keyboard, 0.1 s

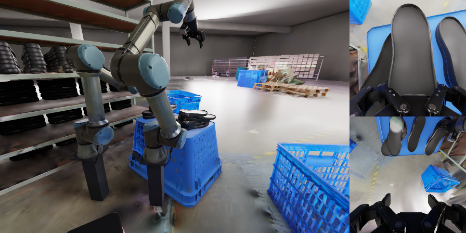R 134 -132 1028, 30 72 63, -77 -20 60, 88. L -168 359 1230, 27 94 21, 59 1 -80, 84. Camera 920, 0 32 95, 100 1 0

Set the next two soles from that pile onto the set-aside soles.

L> d10 f1 s11 l1 x35
